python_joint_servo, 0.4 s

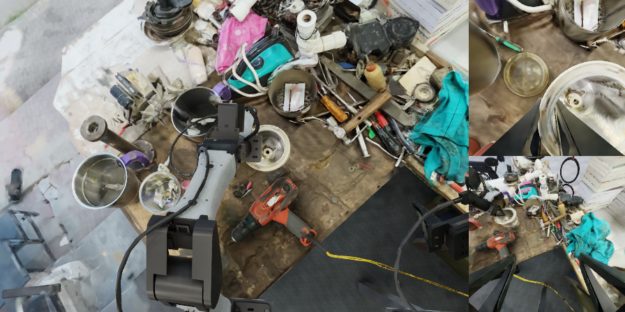R joints 0 46 50 -46 -17 -14, 252 -182 307, 72 29 -63, 37 -93 -1, 97. L joints -4 111 68 -27 4 0, 417 189 92, 34 -10 -93, -10 -99 6, 20. Camera 167 72 915, 26 18 -95, 3 -98 -17
right.servo_j([-0.002, 0.797, 0.873, -0.796, -0.299, -0.247])
right.gripper.move(0.097)
left.servo_j([-0.065, 1.935, 1.187, -0.465, 0.069, 0.009])
left.gripper.move(0.020)

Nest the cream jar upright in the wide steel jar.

right.gripper.move(0.098)
left.servo_j([-0.056, 1.862, 1.331, -0.692, 0.055, -0.007])
left.gripper.move(0.000)
